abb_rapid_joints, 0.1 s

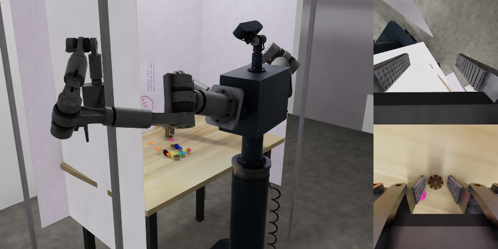R joints -46 92 105 -70 8 105 -2, 589 -270 18, 9 1 -100, 15 -99 0, 43. L joints 21 13 -56 -106 70 -111 -8, 278 505 311, 1 0 -100, 66 75 0, 81. Camera -717 1386 840, 55 -76 -34, -81 -58 0
T_ROB_R: MoveAbsJ [-46.5,91.8,105.1,-69.8,8.3,105.5,-2.2], vmax, fine, tool0;
T_ROB_R: g_MoveTo 43.1;
T_ROB_L: MoveAbsJ [20.9,13.4,-55.7,-105.6,70.0,-111.2,-7.8], vmax, fine, tool0;
T_ROB_L: g_MoveTo 80.6;

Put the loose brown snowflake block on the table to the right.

T_ROB_R: MoveAbsJ [-46.7,91.8,105.1,-69.5,8.4,105.0,-2.4], vmax, fine, tool0;
T_ROB_R: g_MoveTo 44.5;
